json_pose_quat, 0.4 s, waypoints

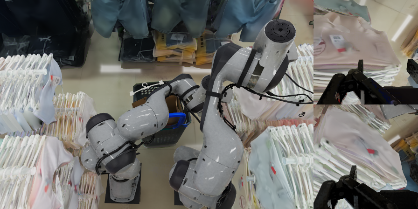R 270 -369 1289, 33 -22 -92, 65 76 6, 88. L 333 -291 965, 32 -26 -91, 88 44 18, 74. Camera -260 -13 1983, 48 2 -88, 3 -100 -1
{"right": {"position": [0.270, -0.369, 1.289], "rotation": [0.198, 0.347, 0.916, -0.044], "gripper": 0.088}, "left": {"position": [0.333, -0.291, 0.965], "rotation": [0.209, 0.530, 0.822, -0.024], "gripper": 0.074}}

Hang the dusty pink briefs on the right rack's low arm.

{"right": {"position": [0.261, -0.385, 1.299], "rotation": [0.203, 0.417, 0.881, -0.092]}, "left": {"position": [0.311, -0.369, 0.986], "rotation": [0.211, 0.663, 0.703, -0.145]}}
